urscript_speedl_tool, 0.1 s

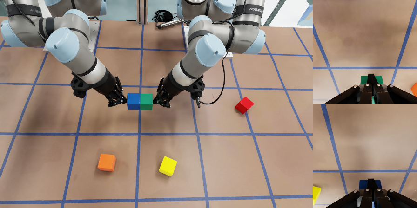R -86 606 358, 42 91 1, -3 0 100, 0. L 37 609 362, -42 91 -1, 3 0 -100, 0. Camera 706, 6 86 50, 100 -6 0

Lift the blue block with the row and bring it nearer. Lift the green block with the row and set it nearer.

speedl(in_tool([0.003, -0.004, 0.001, 0.00, 0.00, 0.00]), a=5) # right
rq_move(255) # right
speedl(in_tool([0.003, -0.001, 0.006, 0.00, 0.00, 0.00]), a=5) # left
rq_move(255) # left
